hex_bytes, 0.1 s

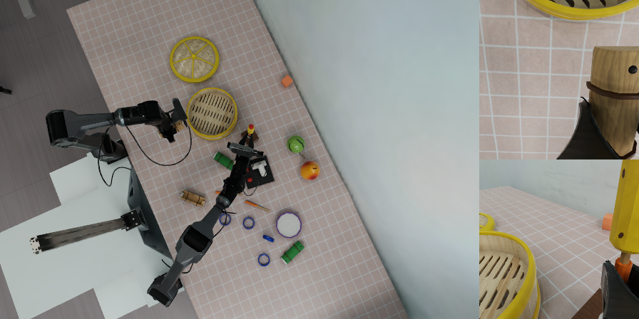R 42 1093 238, 27 16 95, 96 0 -28, 9. L -271 1070 253, 2 100 0, 42 -1 -91, 38. Camera 1199, 0 99 12, 100 0 0

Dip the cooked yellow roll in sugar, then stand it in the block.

7F87FD803800800800FFF800800800800800800AFA
